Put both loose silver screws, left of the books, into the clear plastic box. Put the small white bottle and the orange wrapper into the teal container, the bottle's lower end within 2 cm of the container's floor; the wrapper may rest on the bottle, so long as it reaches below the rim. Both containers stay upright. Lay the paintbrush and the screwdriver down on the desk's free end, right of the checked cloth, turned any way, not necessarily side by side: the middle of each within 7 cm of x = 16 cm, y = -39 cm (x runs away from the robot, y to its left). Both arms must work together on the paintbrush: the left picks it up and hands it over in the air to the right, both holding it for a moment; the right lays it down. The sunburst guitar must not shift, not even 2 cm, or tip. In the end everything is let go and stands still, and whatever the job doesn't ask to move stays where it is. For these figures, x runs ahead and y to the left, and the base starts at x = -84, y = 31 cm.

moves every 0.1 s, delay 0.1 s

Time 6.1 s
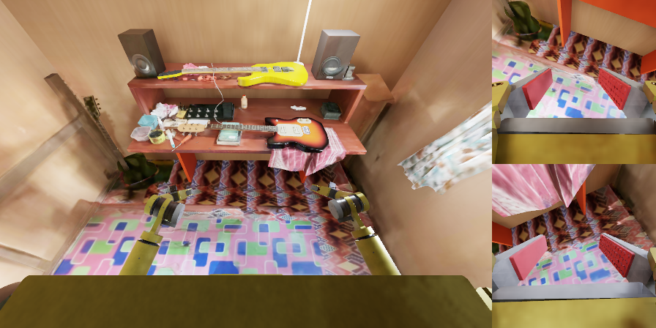C548 R603697380506580560591520464076e602644253 L422694370487582556593490536065e424643249 E500549

R477473500492524520495e482489537 L561477474487479490492
R479474500492524519492 L560477474487479490486e501486555
R478474500492524520495 L557476474487479490492e499481558
R478473500492524520494e487484534 L557477474487479491486
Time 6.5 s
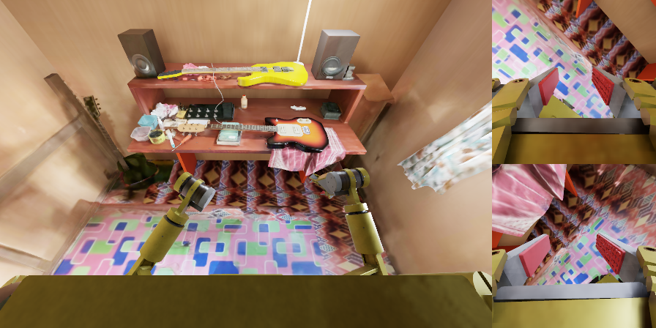C548 R595686378501589546562536430068e590639269 L449686356487594532572487569048e431636268 E500549

R478475499491524519500e495484532 L557477475487480491492
R480474499491523519493 L556478474487480490487e500469550
R479475498491524519495 L555479475487480490493e498468545
R478475499492524519493e491483522 L536484484491487494492
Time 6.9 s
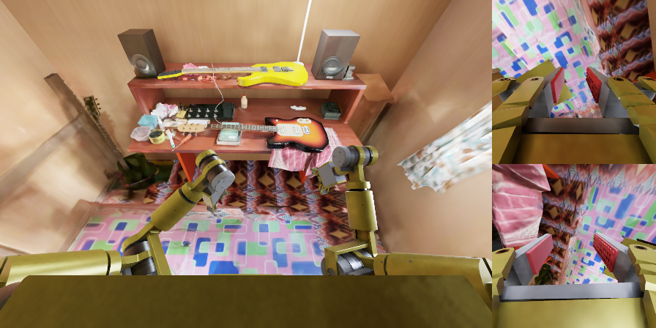C548 R586676376489593534519536409060e584631282 L475677344496600507543495590031e432625288 E500549

R478475498492524520500e498486519 L522489491495492497500
R480475498491524519493 L511495495498496499500e494490513
R480475498491524519495 L502498500
R480476498492523519494e504494509
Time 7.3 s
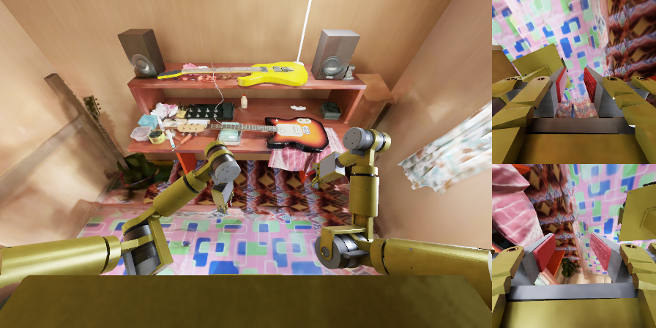C548 R577667375474592528479523405054e580625289 L484674340500600500533500594026e432619296 E500549

R481478498492522518500e505497506 Le489495510
R488484499494515512500 Le486494512
R493490499497508507500 L497500502
R496495500499504503500e505502500
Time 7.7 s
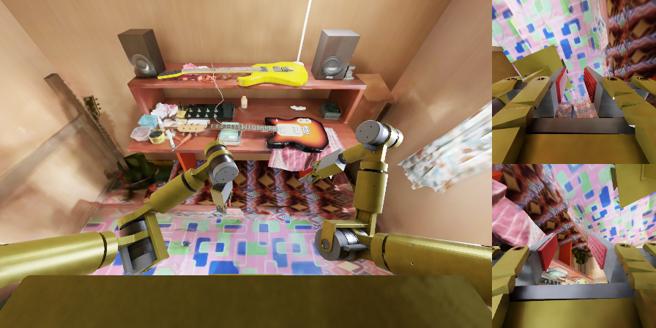C548 R569658374459587528446502416048e580623292 L482674340499600500533500594026e428617299 E500549

Re507503500
hold
hold
hold
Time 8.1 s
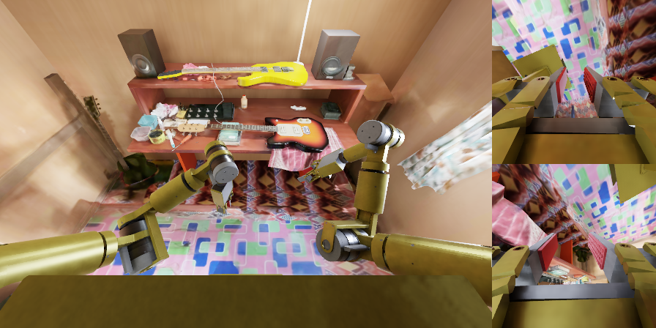C548 R568657374458586528444500417048e581623292 L483674340499600500533500594026e428617300 E500549

B505502500
B510503500
B514505500
B517506500
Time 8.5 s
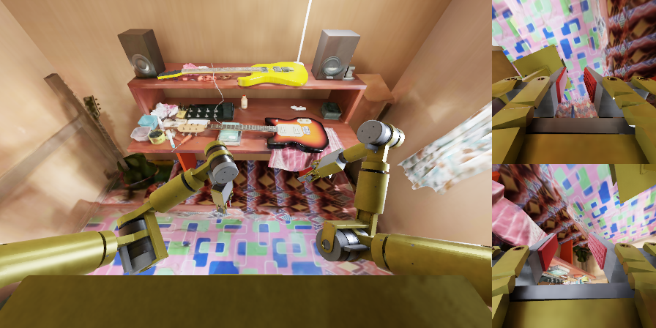C548 R568657374458586528444500417048e581623292 L483674340499600500533500594026e428617301 E500549

B518506500
B518506500
B518506499
B518506500
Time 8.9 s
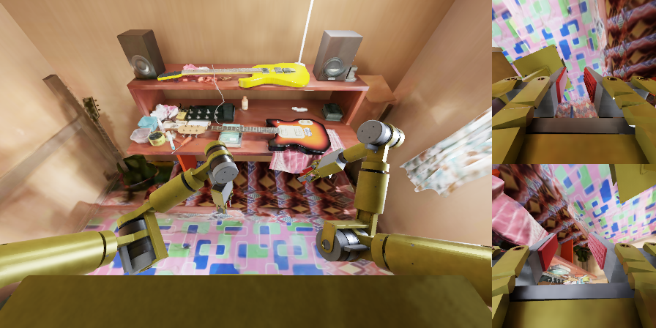C548 R564654368459586529443500418048e575620286 L478671335499600500534500594026e422614296 E500549

B518506500
B518506499
B518507499
B518507500
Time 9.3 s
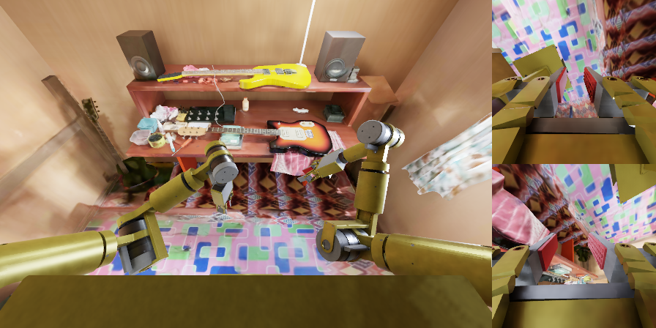C549 R565654370459586529443500418048e577620288 L479671337499600500534500594026e424614298 E500549

B518507500
B518506499
B518506499
B518506500
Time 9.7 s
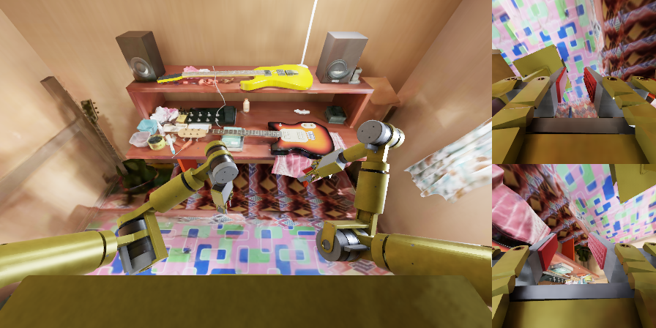C548 R563654369459586529443500418048e576621287 L478671336499600500534500594026e422614297 E500549

B518506500
B518506500
B518507500
B518507499
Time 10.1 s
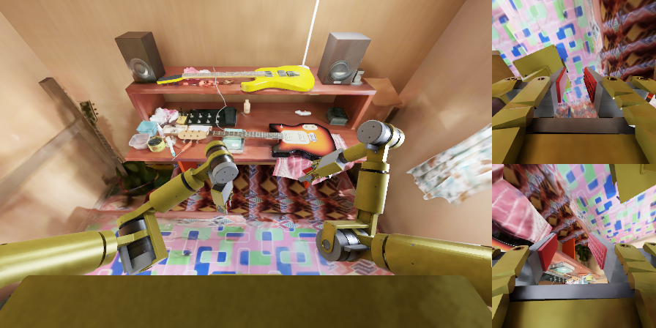C548 R566655369459587529442500418048e577622286 L480672337499600500535500594026e424615298 E500549

B518507499
B518506500
B518506500
B518506499
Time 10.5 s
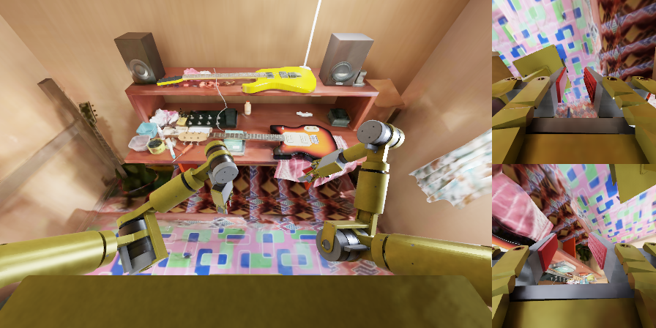C549 R564654367459587529443500418048e576620285 L478671334499600500534500594026e423614295 E500549

B518506499
B518506500
B518506500
B518507500
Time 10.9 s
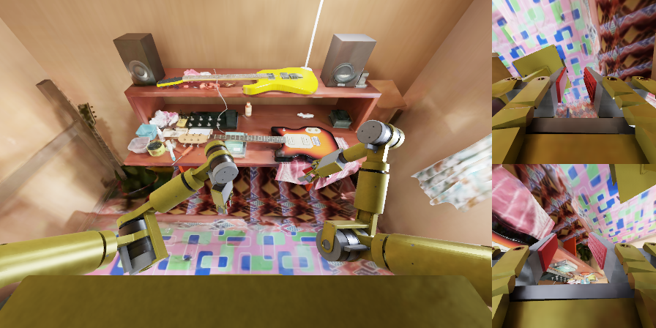C548 R565653368459587529444500417048e577620286 L479670335499600500534500594026e424614295 E500549

B518507500
B518507499
B518506499
B518506500
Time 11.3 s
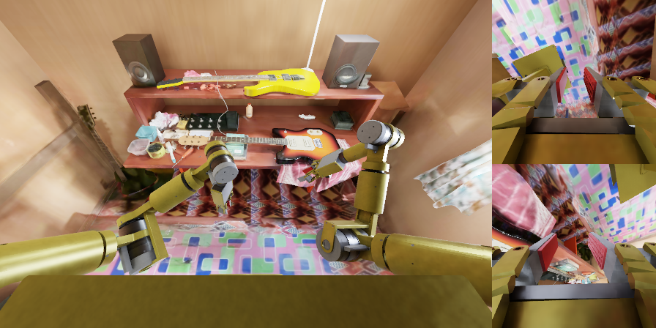C549 R564655369458587528444500417048e577622287 L479672335499600500533500594026e424616295 E500549

B518506500
B518506499
B518506499
B518507500
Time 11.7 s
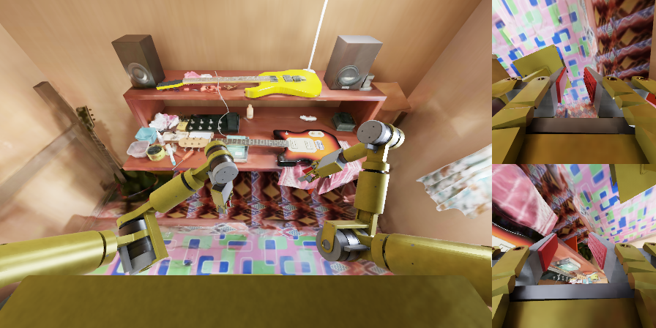C550 R565655369458587528444500417048e578622287 L480672335499600500533500595026e425616295 E500549

B518507500
B518507499
B518506499
B518506500
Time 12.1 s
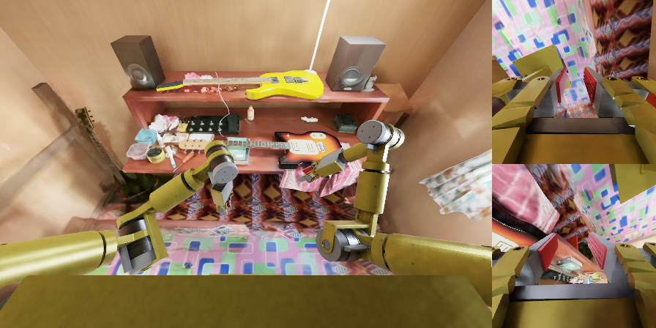C549 R561653366459587528444500417048e573620284 L475670333499600500533500594026e420613293 E500549

B518506500
B518506500
B518506499
B518506499
